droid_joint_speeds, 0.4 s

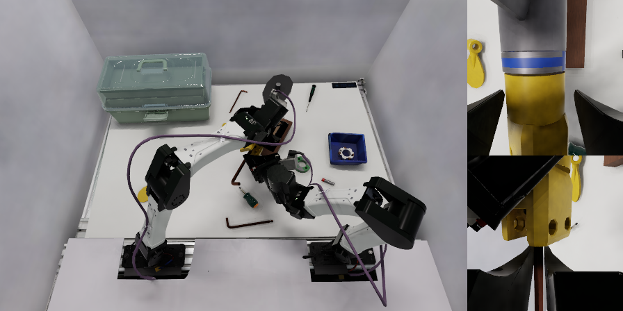R joints 55 84 27 42 34 88, 285 -9 151, 92 34 -21, -13 -25 -96, 10. L joints -51 118 105 -40 -21 -11, 369 -51 151, 63 -19 -75, -47 -86 -18, 81. Camera -167 25 946, 50 2 -87, -1 -100 -2

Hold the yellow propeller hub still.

[0.00, 0.00, 0.00, 0.00, 0.00, 0.00, 1.00, 0.00, 0.01, 0.01, 0.00, 0.00, 0.01, 0.03]
